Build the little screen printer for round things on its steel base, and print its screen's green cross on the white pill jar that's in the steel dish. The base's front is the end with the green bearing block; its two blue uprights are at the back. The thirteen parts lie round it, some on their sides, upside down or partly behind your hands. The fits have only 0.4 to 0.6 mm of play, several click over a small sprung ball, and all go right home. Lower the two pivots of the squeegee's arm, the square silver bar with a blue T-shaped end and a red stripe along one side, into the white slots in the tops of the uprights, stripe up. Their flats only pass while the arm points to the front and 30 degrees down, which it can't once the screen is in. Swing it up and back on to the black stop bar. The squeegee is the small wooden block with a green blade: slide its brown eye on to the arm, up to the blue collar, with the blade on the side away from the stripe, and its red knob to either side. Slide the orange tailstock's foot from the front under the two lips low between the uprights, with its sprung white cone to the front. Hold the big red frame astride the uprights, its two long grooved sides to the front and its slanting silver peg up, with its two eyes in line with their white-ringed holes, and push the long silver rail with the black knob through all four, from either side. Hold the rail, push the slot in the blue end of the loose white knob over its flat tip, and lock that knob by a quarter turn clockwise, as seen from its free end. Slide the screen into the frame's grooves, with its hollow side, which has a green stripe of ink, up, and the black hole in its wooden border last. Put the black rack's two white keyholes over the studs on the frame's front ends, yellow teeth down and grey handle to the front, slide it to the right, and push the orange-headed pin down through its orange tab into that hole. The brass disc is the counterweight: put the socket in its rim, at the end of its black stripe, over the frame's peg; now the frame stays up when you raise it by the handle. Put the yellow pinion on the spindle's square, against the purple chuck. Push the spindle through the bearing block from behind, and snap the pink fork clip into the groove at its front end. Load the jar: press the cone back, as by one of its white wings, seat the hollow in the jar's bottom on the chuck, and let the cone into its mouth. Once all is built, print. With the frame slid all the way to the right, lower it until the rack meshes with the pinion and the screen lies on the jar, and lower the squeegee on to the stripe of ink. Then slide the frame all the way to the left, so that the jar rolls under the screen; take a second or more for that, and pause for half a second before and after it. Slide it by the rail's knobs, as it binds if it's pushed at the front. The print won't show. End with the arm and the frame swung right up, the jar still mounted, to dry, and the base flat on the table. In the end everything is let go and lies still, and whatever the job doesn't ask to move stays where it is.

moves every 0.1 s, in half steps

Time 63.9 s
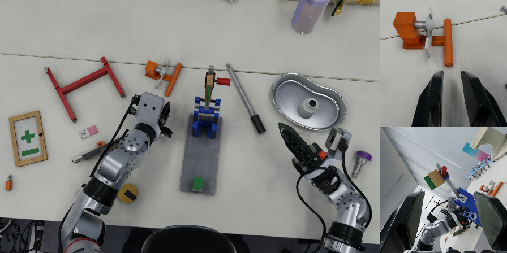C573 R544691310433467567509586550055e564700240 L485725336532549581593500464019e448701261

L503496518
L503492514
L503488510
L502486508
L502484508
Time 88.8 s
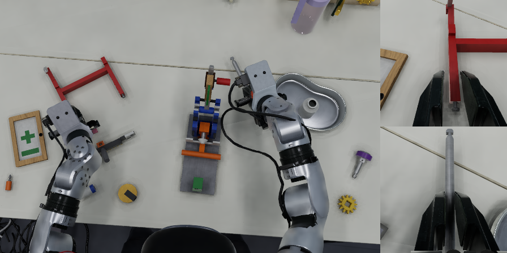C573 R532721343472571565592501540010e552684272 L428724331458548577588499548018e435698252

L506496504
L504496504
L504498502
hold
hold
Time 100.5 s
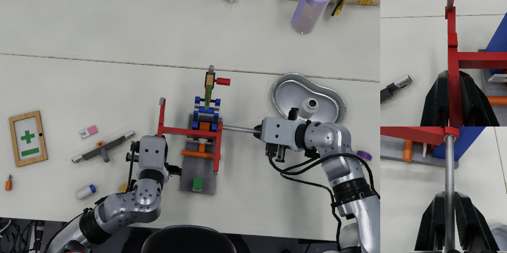C573 R534711313431567526512475596010e573678256 L484714311509548588599502489010e442703251

R492502500
R494502500
R494502500
R494502500
R494500500
R494500500
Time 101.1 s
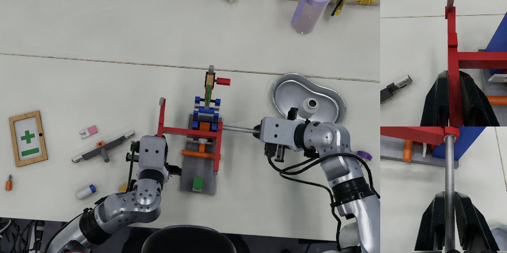C573 R533711313432568526512475596010e573678256 L484714311509548588599502489010e442703251

R494500500
R494500500
R494500500
R494500500
R494500500
R494500500
R494500500
R494500500
R494500500
R500500500
R506500498
R506498498
R512498497
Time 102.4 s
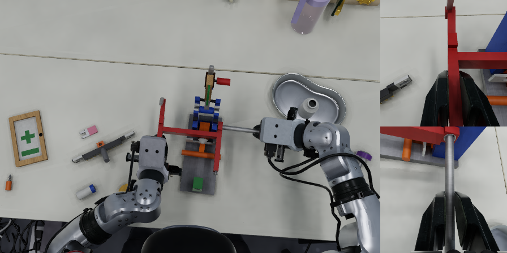C573 R533712313432568527511474596010e573678256 L484714311509548587599502489010e442703251

R518498497
R516498497
R514498497
R512498497
R512498497
R510498497
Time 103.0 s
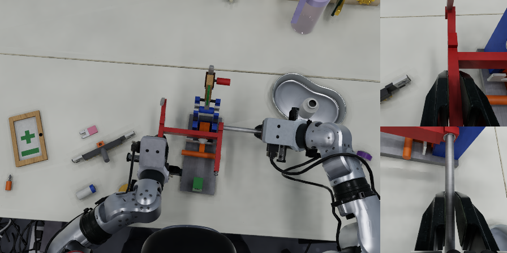C573 R534712313431568526510473596010e573678256 L484714311510548587599501488010e442703251

R510498497
R508498500
R506500500
L496500500
hold
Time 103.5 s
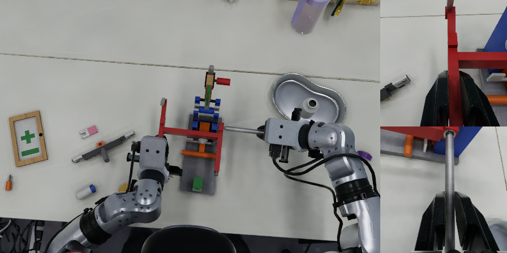C573 R535712313431568526511474596010e574677255 L484714311510548587599501488010e442703251

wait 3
R500498500500500500507
R498498500
R496498500
R494500500
R494500502
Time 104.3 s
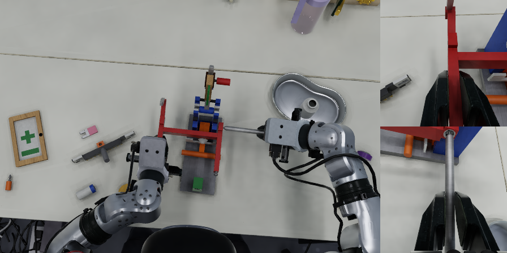C573 R535711313431568526511474596010e574677255 L484714311509548587599501489010e442703251

R494498502
R494500502
R494500504
R494502502
R494504502
R496504500
R494504498
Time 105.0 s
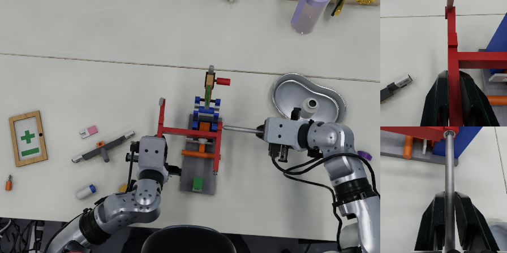C573 R535711313431567526511474596010e573678256 L483714311509548587599502489010e442703251

R494502496
R496500496
R496500498
R496500498
R494502500
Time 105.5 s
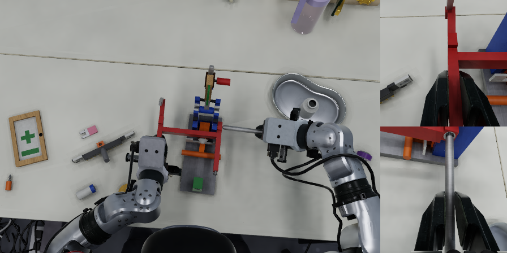C573 R535711313431568527511474596010e574677255 L483714311509548587599502489010e442703251

R492502500
R490502501
R490502501
R492502500
R494502500
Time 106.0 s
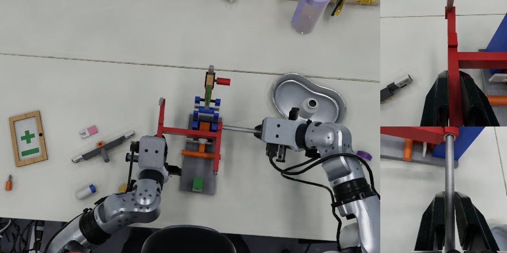C573 R534711313431568526512474596010e573678256 L483714311509548587599501489010e442703251

R494502500
R494502500
R496502500
hold
hold
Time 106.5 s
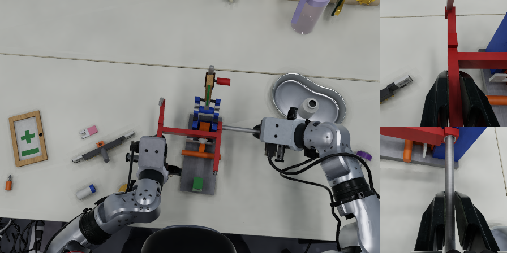C573 R533711313431568526511474596010e573678256 L483714311509548587599501489010e442703251

hold
R504502500
R508502498
R512502497
R516502497
R516502497
R514500497
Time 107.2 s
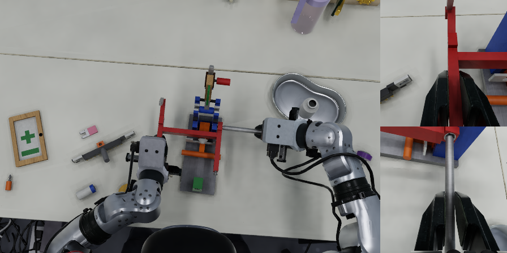C573 R534711313431567526510473596010e573678256 L484714311509548587599501489010e442703251

R510500497
R508500498
R508502498
R508502498
R506500500
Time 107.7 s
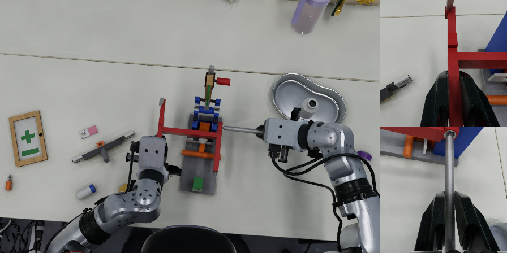C573 R535711313431568526510473596010e574678255 L484714311509548587599501489010e442703251

R504500500
hold
hold
hold
R496500500500500502490
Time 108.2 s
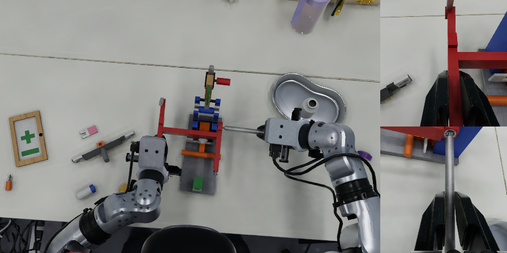C573 R535711313431568526511474596010e574678255 L484714311509548587599501489010e442703251

R494500500500498504490
R492500500
R492500500
R492498500
R492498500
R492498502
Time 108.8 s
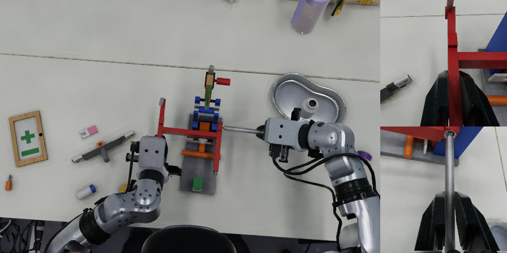C573 R535711313430567526511474596010e573678256 L484714311509548587599501489010e442703251

R494498504
R494500502
R494502502
R494502498
R494502496
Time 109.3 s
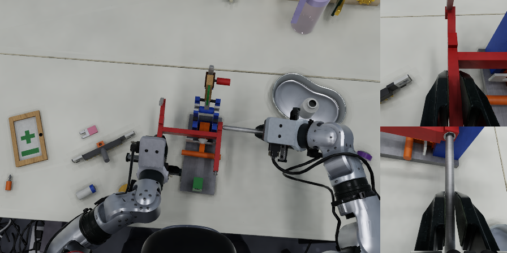C573 R534712313430566526511474596010e573678256 L484714311509548587599501489010e442703251

R496500494
R496498494
R496496496
R496494498
R496494502
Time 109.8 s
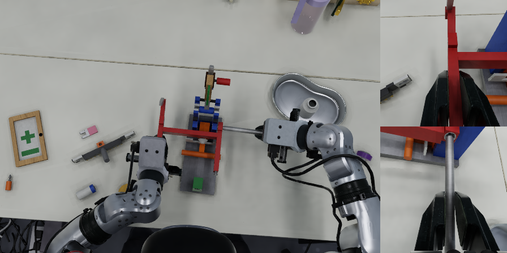C573 R534711313430567526512474596010e573678255 L484714311509548587599501489010e442703251

R494494504
R494496506
R494500506
R494502504
R494504502
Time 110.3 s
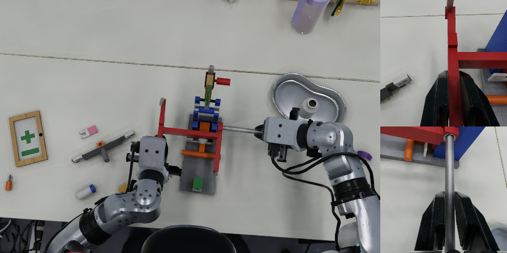C573 R534711313429566525511475596010e573678256 L484714311509548587599501489010e442703251

R492500500
R488498501
R490498501
R492498500
R494498500
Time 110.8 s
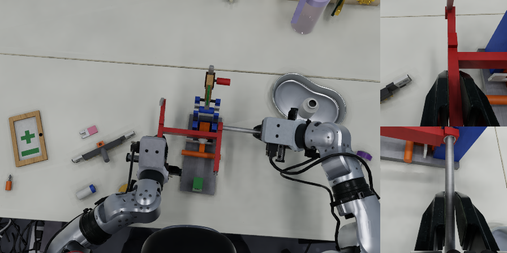C573 R533711313430567526512475596010e573678256 L484714311509548587599501489010e442703251

R494498500
R494498500
R494498500
R494498500
R496498500
R496498500
R496498500
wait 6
R494500500500500500507
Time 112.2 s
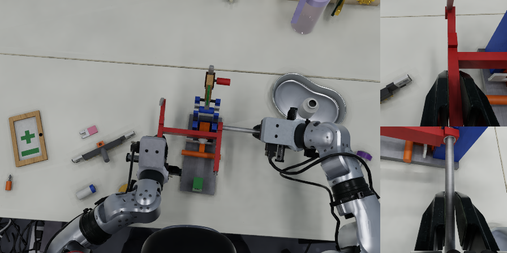C573 R533711313430567526511474596010e573678256 L484714311509548587599501489010e442703251

R492500500
R486500501
R478498503
R468498504
R462498504
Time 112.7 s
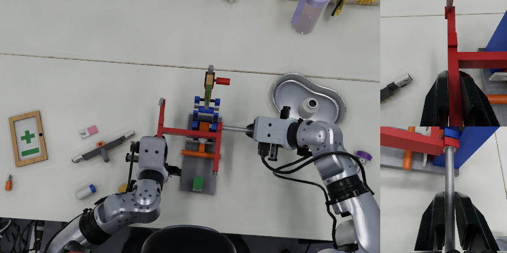C573 R529711314430566526510474596010e572679257 L483714311509548587599502489010e442703251

R476502503
R482504503
R488504501
R492504500
R494504500
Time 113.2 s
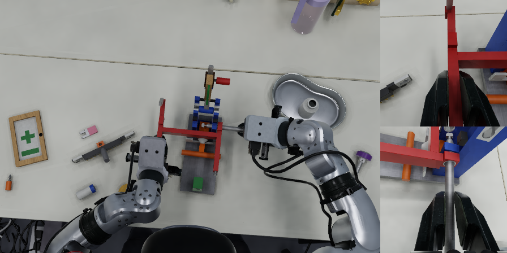C573 R525711314430566526511474596010e571679259 L484714311509548587599502489010e442703251

R494504500
R496504500
R496502500
R494502500
R492504500
